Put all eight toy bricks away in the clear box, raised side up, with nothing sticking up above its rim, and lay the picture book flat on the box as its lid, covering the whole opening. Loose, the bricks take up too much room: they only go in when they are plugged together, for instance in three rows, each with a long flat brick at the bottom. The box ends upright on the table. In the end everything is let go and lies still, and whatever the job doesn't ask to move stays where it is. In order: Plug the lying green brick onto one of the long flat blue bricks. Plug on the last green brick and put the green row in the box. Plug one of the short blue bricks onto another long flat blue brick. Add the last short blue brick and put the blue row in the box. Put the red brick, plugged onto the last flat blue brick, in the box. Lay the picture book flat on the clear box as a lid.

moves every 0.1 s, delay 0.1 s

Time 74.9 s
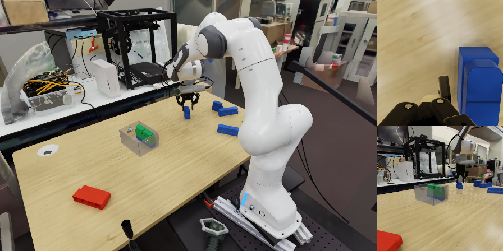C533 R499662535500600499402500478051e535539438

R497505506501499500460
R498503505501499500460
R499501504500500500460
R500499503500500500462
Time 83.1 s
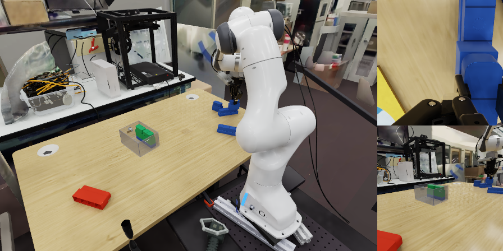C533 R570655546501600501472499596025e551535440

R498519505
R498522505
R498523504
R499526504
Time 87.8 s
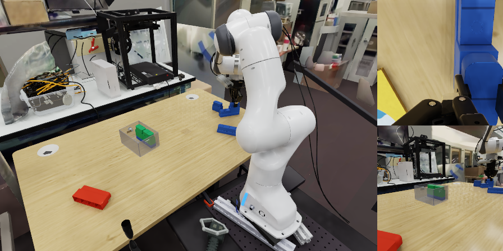C533 R570658545504600499472502596028e550536442

R498504506502500501512
R498505506
R498505506
R498504505
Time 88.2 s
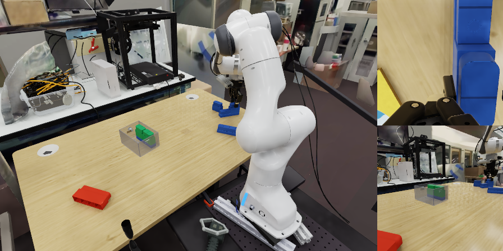C533 R570659545504600500472501596044e550536442

R499503503
hold
hold
hold
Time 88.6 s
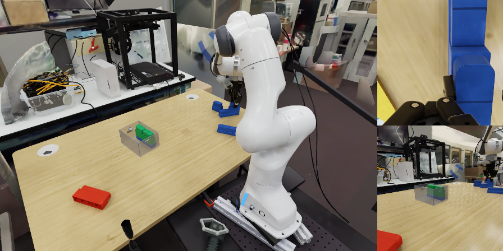C533 R570660546503600501473500596044e550537442

hold
R500494499
R499488499
R495474501500505500500
R490461502500511501500
R478456505499527501506
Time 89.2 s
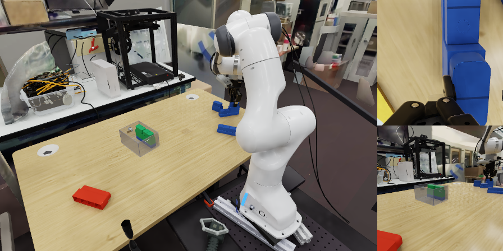C533 R569658548503600503474498597044e549537442

R468456507498540502506
R457470510497552502505
R452485513497559502500
R456503513497558501500
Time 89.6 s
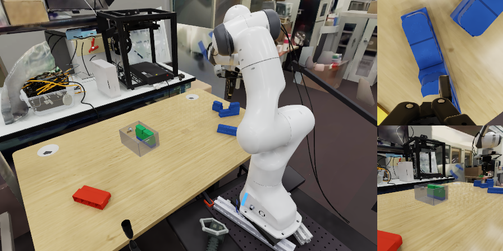C533 R560646552500600503512497599051e547536440

R462517514496555500500
R476522511496541499500
R486520507496529498500
R496512504497517498500
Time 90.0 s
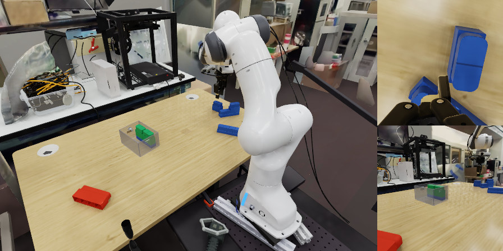C533 R547650556498600502557500582052e541541443

R500503501497510498500
R501497499498506498500
R500494497498504498500
R500495496498504499500
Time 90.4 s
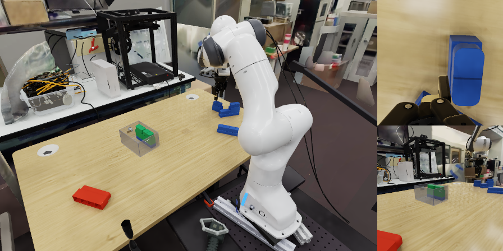C533 R547653558499600502565499576052e540544445

R500495495497503499500
R499497496498502499500
R500498497
hold
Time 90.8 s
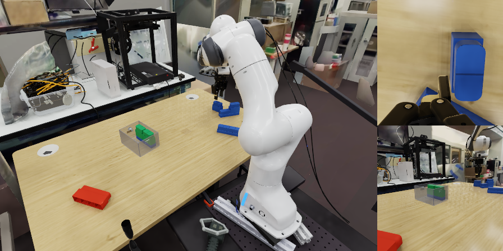C533 R547652557499600500566500575052e539544445

hold
hold
hold
hold
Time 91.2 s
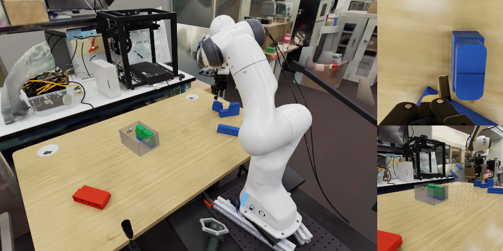C533 R547652557500600500567500574052e539544445

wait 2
R499504500
R499508500
R499517500
R499525500
R498529501
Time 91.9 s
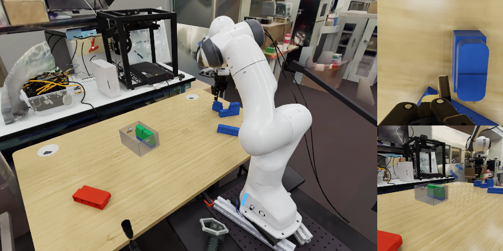C533 R547654556500600499567501574052e538545445

R498530503
R498523504
R499516505
R500509505502498501500
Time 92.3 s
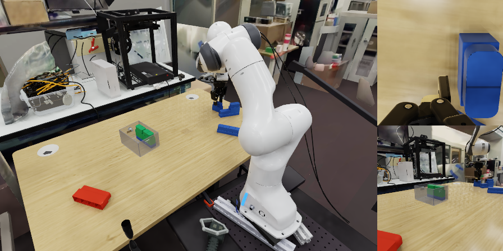C533 R547662555501600498568501574052e537549447

R499504506502498501500
R499501506503498502500
R499501506503498502500
R499501506503498502500
R499501505502498502500
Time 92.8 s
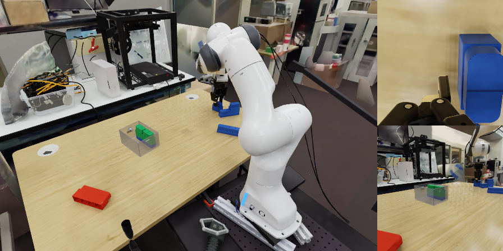C533 R547663556501600498568501574052e537549447

R499501504502498501460
R499500502501499501460
R499499501501499501460
R499498500500499500462
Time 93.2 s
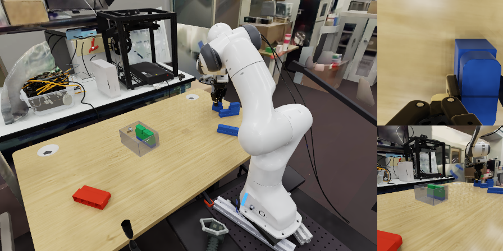C533 R547664557500600500567500574034e538550448

R499498499500500500471
R499498499500500500476
R499498499500500500476
R500498499500500500476
R500498499
hold
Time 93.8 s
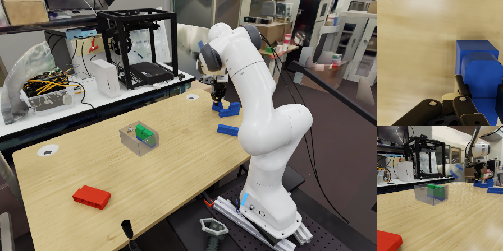C533 R547664557500600500566500575024e538550448

hold
R500500498
R501497498
R501493498
R501479495499495500490
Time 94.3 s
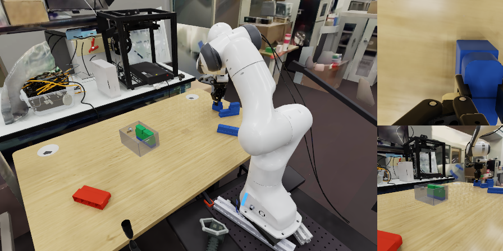C533 R547663557500600500566500575024e538549447

R502467492499489500490
R504459482499474499490
R506455473498461499490
R508465463497450499490
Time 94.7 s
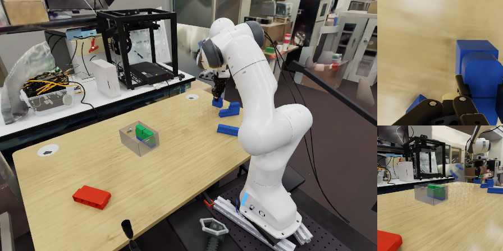C533 R547655558500600502554498584024e540545445

R508475457497442499490
R510491457497443499490
R513502462498446500490
R513509472499460500490
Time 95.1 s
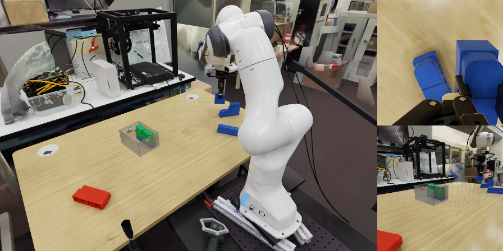C533 R548647549500600500502500600024e544535439

R513512480499472499490
R510509487500484499490
R507505492500491499490
R505502495500496499490
